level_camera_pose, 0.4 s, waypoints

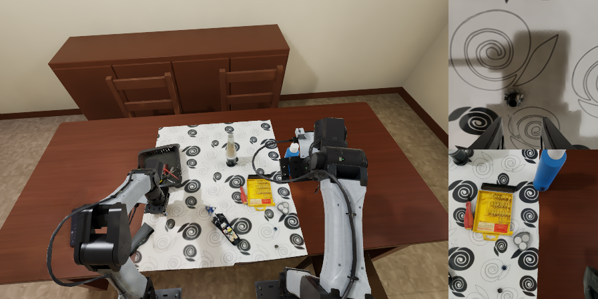R 207 550 357, -3 86 51, 99 -2 10, 98. L -270 829 362, 1 100 1, 10 -1 99, 29. Camera 876, -2 78 62, 100 3 0
R552637339497586551599498510098 L432707341501600501510499599029

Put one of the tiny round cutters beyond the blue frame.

L432713339500600500511500599029
